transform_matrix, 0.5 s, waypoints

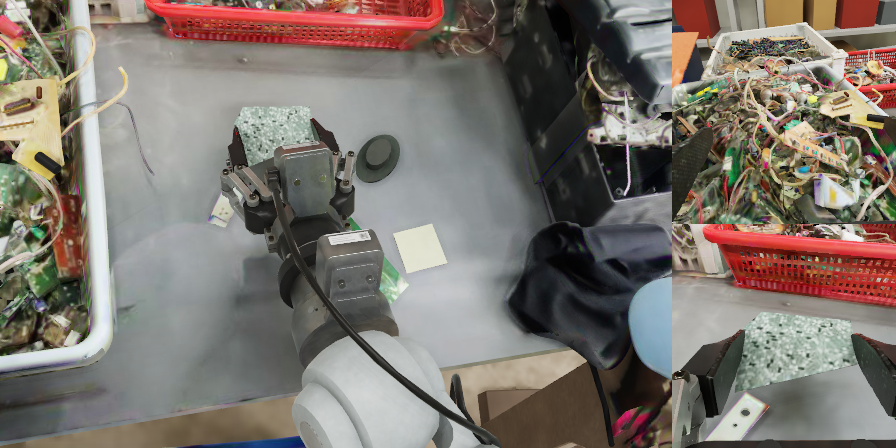R 687 -75 57, 91 13 -40, 15 -99 3, 70. L 541 212 200, 96 -13 -24, -13 -99 2, 100. Camera 302 -3 772, 38 -16 -91, -7 -99 14
right matrix: 0.397 0.150 0.905 0.687 0.085 -0.988 0.127 -0.075 0.914 0.027 -0.405 0.057; gripper: 0.070
left matrix: 0.245 -0.130 0.961 0.541 -0.009 -0.991 -0.132 0.212 0.970 0.024 -0.244 0.200; gripper: 0.100

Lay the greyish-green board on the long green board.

right matrix: 0.427 -0.350 0.834 0.616 -0.160 -0.937 -0.311 -0.125 0.890 0.000 -0.456 0.042; gripper: 0.057
